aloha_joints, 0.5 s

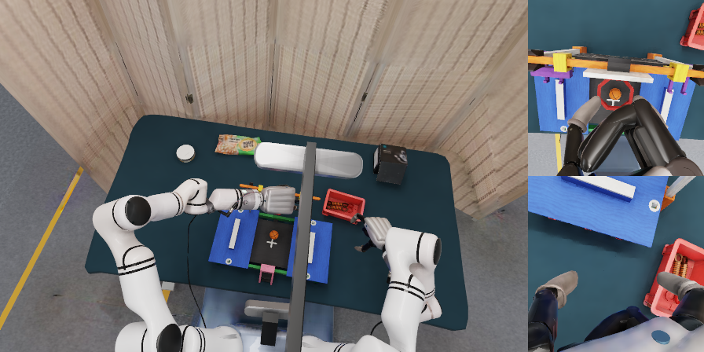R joints 77 -77 -61 -113 -43 102 25, 374 -268 163, 9 40 -91, 97 17 17, 77, tips 13 80 138, 5 148 152, -8 77 94, -25 82 78, -43 75 77. L joints -83 -59 -5 -88 116 34 2, 425 1 241, 9 0 -100, 1 -100 0, 41, tips 21 92 122, 44 127 143, 34 76 79, 51 74 70, 61 80 51. Camera 14 26 1205, 46 3 -89, 10 -99 2
[-1.453, -1.038, -0.085, -1.540, 2.024, 0.596, 0.032, 0.41, 0.021, 0.092, 0.122, 0.044, 0.127, 0.143, 0.034, 0.076, 0.079, 0.051, 0.074, 0.070, 0.061, 0.080, 0.051, 1.336, -1.350, -1.067, -1.965, -0.746, 1.789, 0.441, 0.75, 0.013, 0.080, 0.138, 0.005, 0.148, 0.152, -0.008, 0.077, 0.094, -0.025, 0.082, 0.078, -0.043, 0.075, 0.077]

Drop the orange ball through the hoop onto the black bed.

[-1.515, -0.910, -0.068, -1.612, 2.045, 0.604, -0.057, 0.51, 0.021, 0.092, 0.122, 0.044, 0.126, 0.143, 0.034, 0.076, 0.079, 0.051, 0.074, 0.070, 0.061, 0.080, 0.051, 1.336, -1.350, -1.067, -1.965, -0.746, 1.789, 0.441, 0.78, 0.013, 0.080, 0.138, 0.005, 0.147, 0.152, -0.008, 0.077, 0.094, -0.025, 0.082, 0.078, -0.043, 0.075, 0.077]
